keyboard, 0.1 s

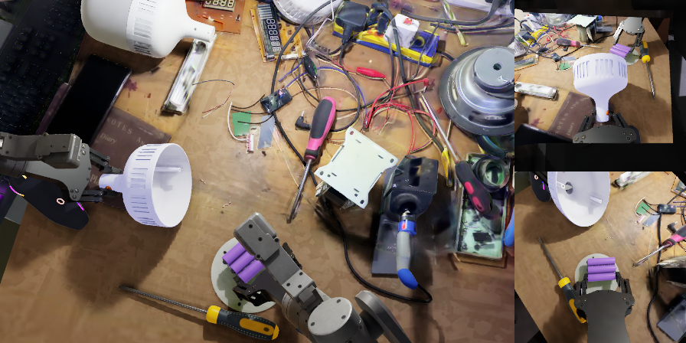R 1 975 127, -40 81 43, 75 1 66, 65. L -228 969 256, 77 63 -8, -11 0 -99, 28. Camera 1009, 0 96 27, 100 0 0

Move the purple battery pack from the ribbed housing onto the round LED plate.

R> f2 x29 L> f1 l2 x28
